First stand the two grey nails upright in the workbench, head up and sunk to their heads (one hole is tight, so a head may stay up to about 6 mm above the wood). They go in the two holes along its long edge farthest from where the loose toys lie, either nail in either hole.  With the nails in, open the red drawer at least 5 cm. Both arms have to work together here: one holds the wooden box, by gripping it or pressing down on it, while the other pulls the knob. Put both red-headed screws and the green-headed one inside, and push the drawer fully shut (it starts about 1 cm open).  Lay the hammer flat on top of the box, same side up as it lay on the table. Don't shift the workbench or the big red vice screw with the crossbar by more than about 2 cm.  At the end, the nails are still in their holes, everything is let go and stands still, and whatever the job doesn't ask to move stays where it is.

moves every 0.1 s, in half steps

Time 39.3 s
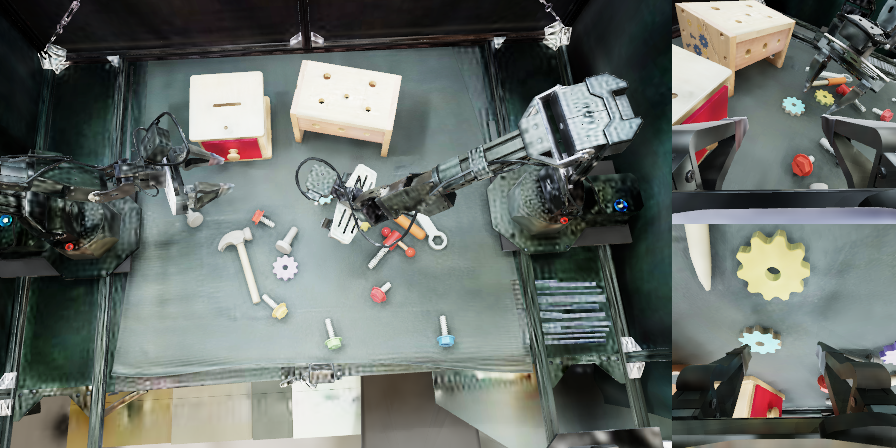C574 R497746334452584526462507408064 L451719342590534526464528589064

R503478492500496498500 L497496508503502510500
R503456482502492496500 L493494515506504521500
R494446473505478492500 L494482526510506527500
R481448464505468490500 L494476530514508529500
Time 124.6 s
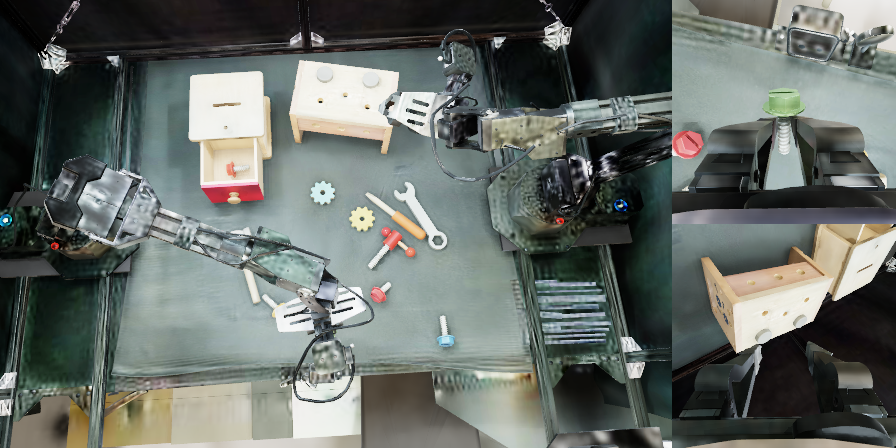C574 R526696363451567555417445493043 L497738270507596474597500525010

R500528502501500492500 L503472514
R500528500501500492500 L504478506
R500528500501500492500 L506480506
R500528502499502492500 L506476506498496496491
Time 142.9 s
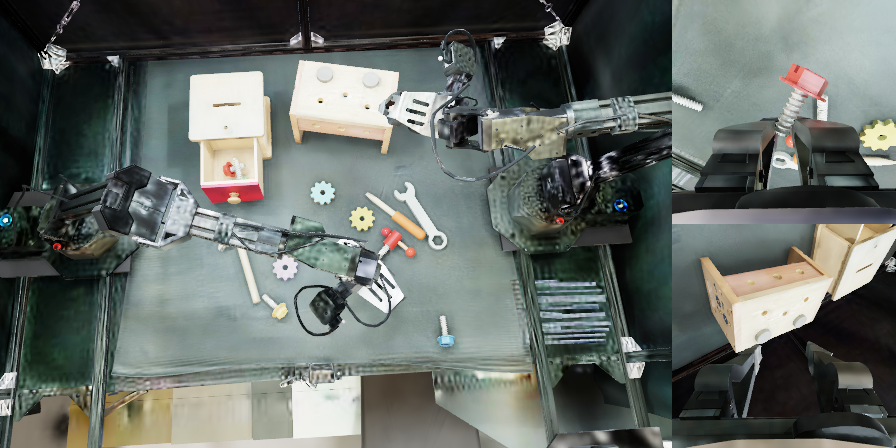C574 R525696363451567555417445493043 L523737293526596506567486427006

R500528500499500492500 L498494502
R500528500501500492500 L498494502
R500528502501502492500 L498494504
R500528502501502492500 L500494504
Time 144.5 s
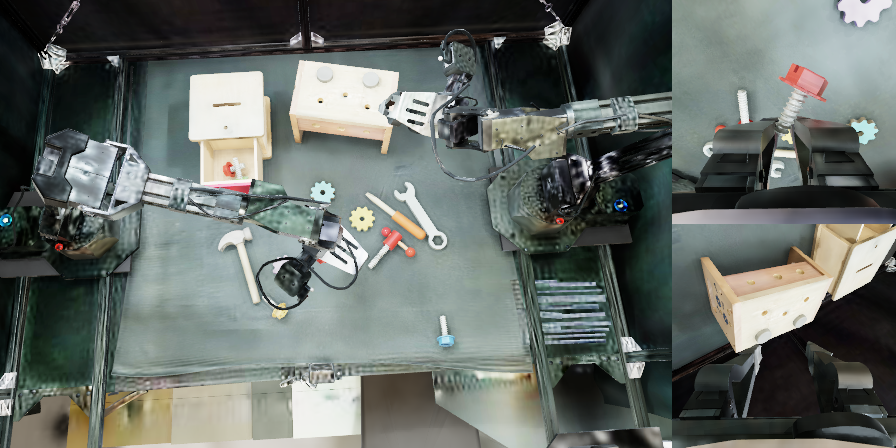C574 R526696363451567555417445493043 L502731309515598510581494441005

R500530502499502492500 L432488551501482508495
R500528500501500492500 L449492542502484506495
R500526502501502492500 L445496540502484506495
R500528502501502492500 L439496543500482506495
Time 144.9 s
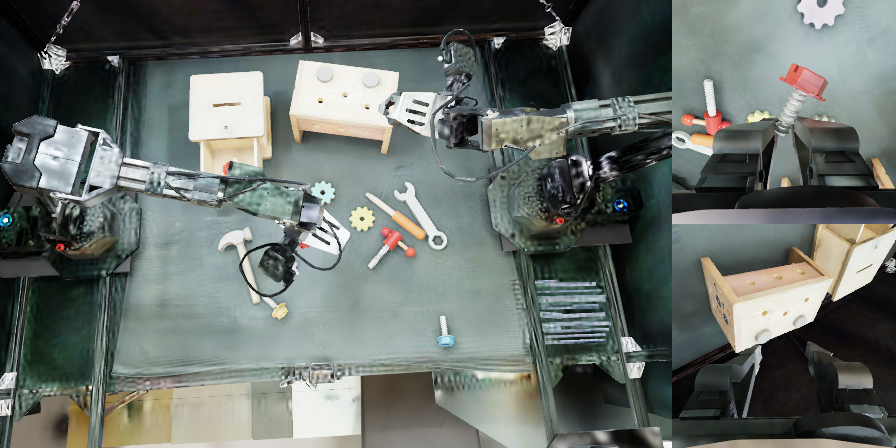C574 R526696363451567555417445493043 L493728316511599512586496449005

R500528502499502492500 L430494551499480508495
R500530500499500492500 L447496542502484506495
R500528502499500492500 L445498540502482506495
R500528500501500492500 L439498541502482506495
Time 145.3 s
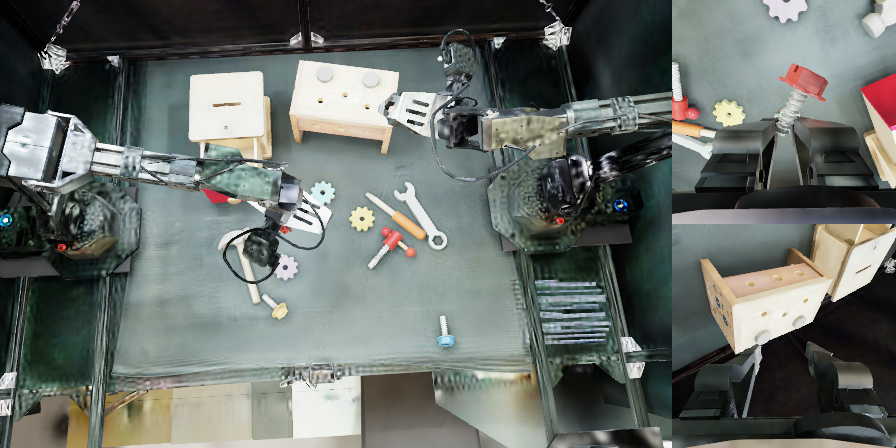C574 R525696363450567555417445493043 L484725323508599513591498459005

R502528502501502490500 L430494551502478506495
R502530502501502490500 L445500540500482506495
R502530502499502492500 L443502540500482504495
R500528502499502492500 L437504543500480506495
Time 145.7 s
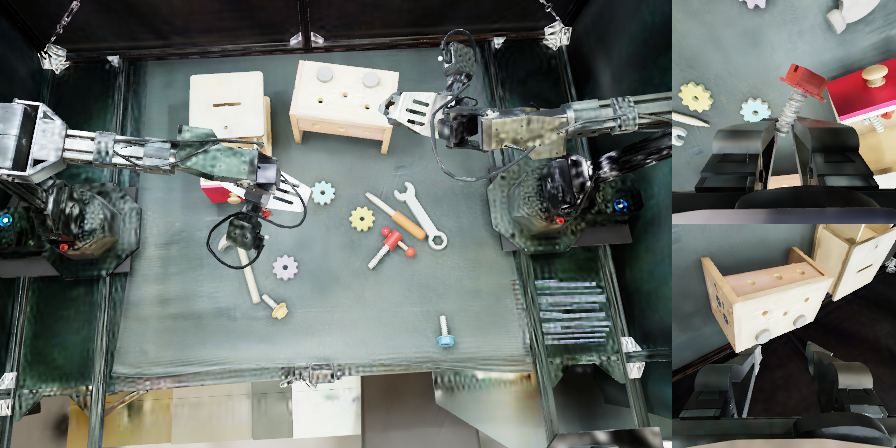C574 R526696363451567555417445493043 L474723330506599514595498469005

R500528502499502492500 L430502549502476504495
R500528500501500492500 L445506540502480506495
R500528502501502492500 L445510538502480506495
R500528502501502492500 L437514541500476506495
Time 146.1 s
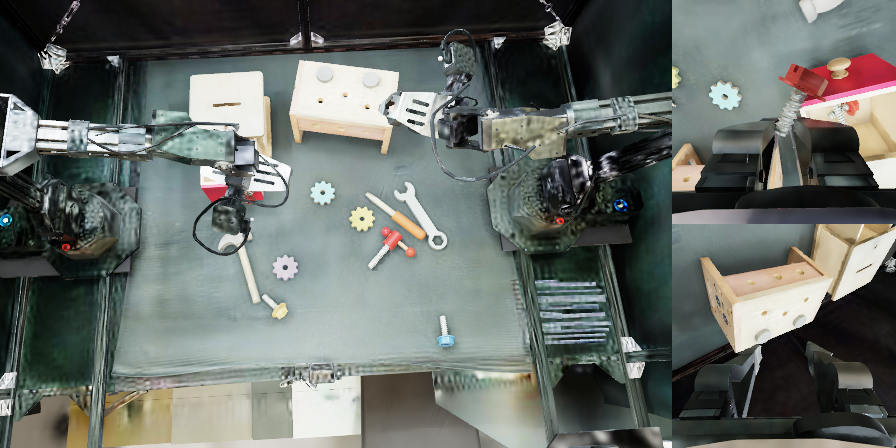C574 R525696363451567555417445493043 L465721337504599515598498482005

R500528502499500492500 L428512551500472506495
R500530500499500490500 L445514540500480506495
R502530502499502490500 L445522538499478510495
R502528502501502490500 L439530539499474512495
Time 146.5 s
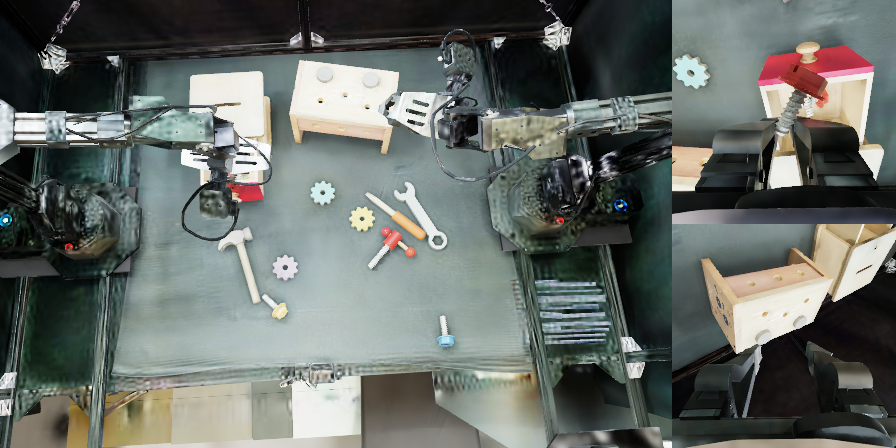C574 R526696363451568555417445493043 L455721345501599515600499496005

R500528502501502492500 L437532541499472514495
R500528502501500492500 L447552538499478508495
R498528500501500492500 L458574531500486506495
R500528502499502492500 L472564520500492504495
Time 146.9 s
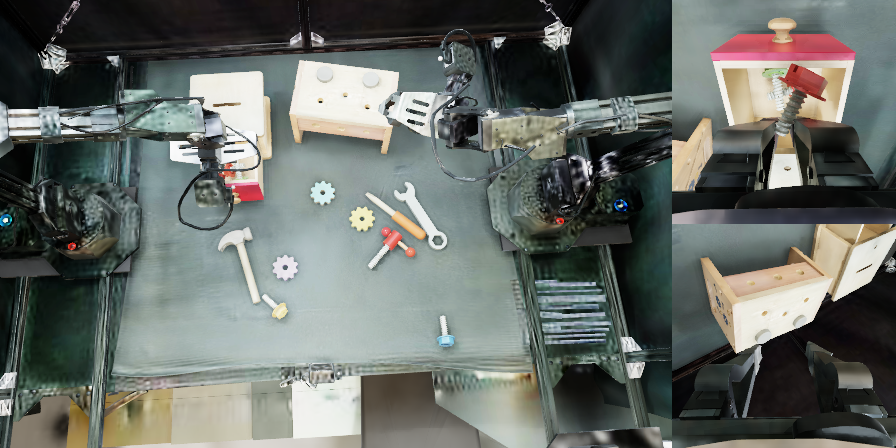C574 R525696363451567555417445493043 L448727351498599515600500509005

R500528502499502492500 L485572513
R502530502501502490500 L489584509498500506495
R500528502501500490500 L490586505497500508495
R500528502501500492500 L488582505497500508495
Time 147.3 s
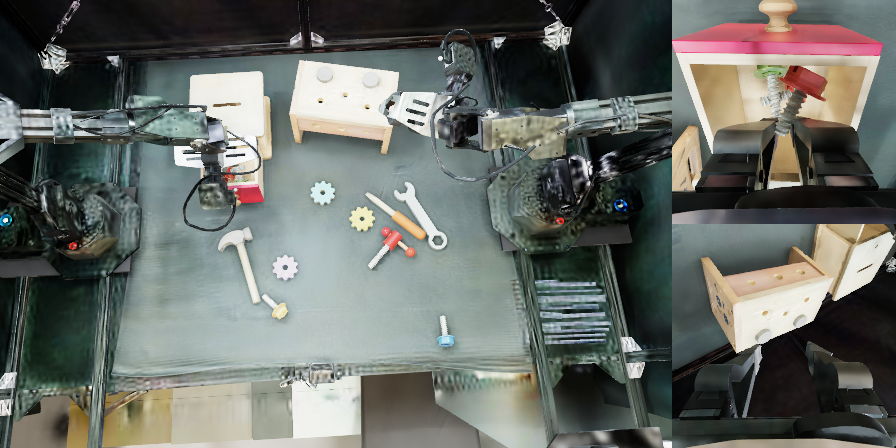C574 R526696363451567555417445493043 L447737353499599515600499509005

R500528500499500492500 L488580505497500508495
R500528500501500492500 L488560503497500510514
R500528502501502492500 L488540501499498510514
R502528502501502492500 L486532497497498510512
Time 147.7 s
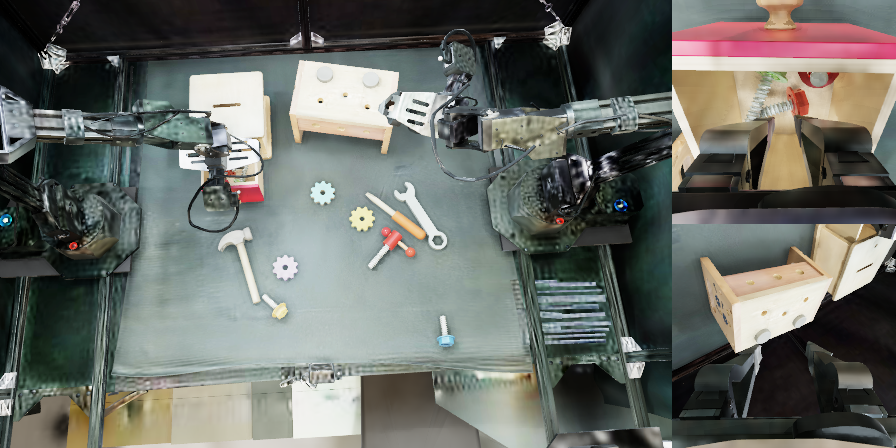C574 R525696363450567555417445493043 L447742354500599516600499509017

R502530500499502490500 L484532495497500510500
R500528500499500490500 L486530495497500510500
R500530500499500492500 L485530493497500510500
R500528502501500492500 L485530493497500510500
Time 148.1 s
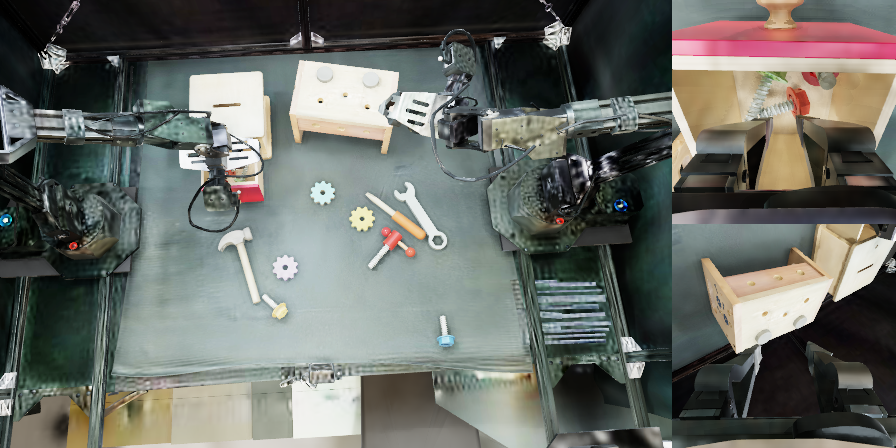C574 R525696363451567555417445493043 L448742354500599516600499510019

R500528502501502492500 L487492489495500512500
R502528502501502490500 L489456485495500512500
R502530502501502490500 L493418481495502510500
R500530500499500492500 L501394482498502506500
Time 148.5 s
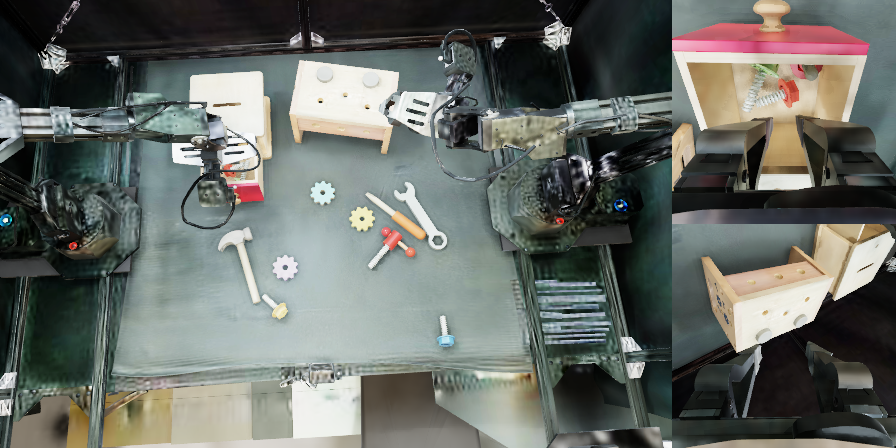C574 R526696363451567555417445493043 L446732353496599514599503511019

R500528502499500492500 L503430486
R500530500499500492500 L503472490
R502528502501502490500 L502502494
R502528502501502490500 L504508496
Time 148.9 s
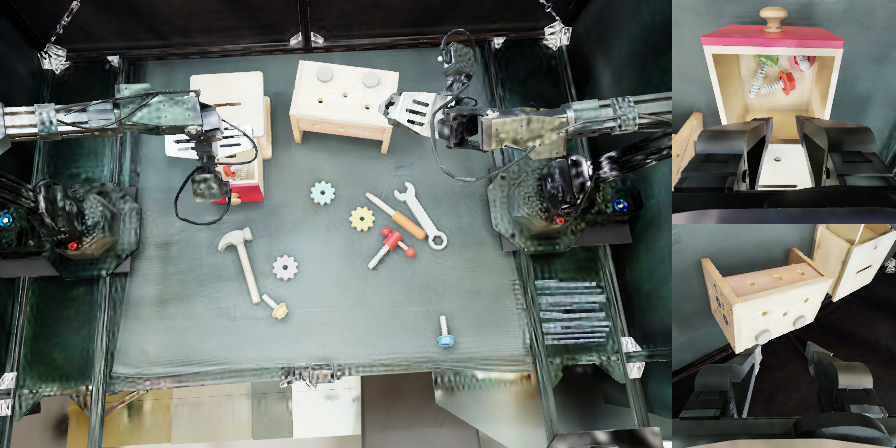C574 R526696363451567555417445493043 L446725352495599514599503511019

R502528502501502492500 L504508494
R498528502501500492500 L504508494
R498526502501500492500 L502510494
R500528502499502492500 L502510496
